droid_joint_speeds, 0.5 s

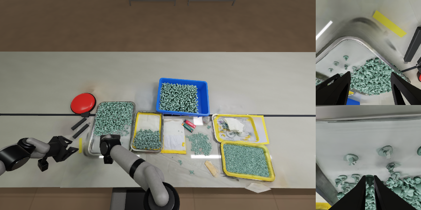R joints -56 4 -78 -66 -59 -20 -57, 483 76 42, 31 0 -95, 0 100 0, 11. L joints -73 55 -91 -87 -113 -32 16, 432 260 124, 26 -22 -94, 65 76 0, 54. Camera 338 -176 791, 45 0 -89, 1 -100 0

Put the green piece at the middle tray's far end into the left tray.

[0.04, -0.03, 0.00, 0.07, -0.05, 0.00, 0.04, 0.92, 0.00, 0.00, 0.00, 0.00, 0.00, 0.00, 0.00, 0.39]
